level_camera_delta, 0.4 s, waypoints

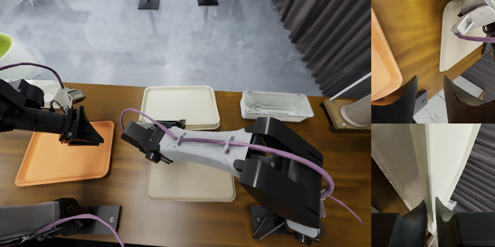R -12 498 259, 17 59 79, -2 -80 60, 10. L -275 438 166, 69 71 16, 72 -70 0, 35. Camera 552, 0 89 46, 100 0 0

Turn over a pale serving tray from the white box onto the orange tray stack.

R504506504501499498490 L500500500500500500501
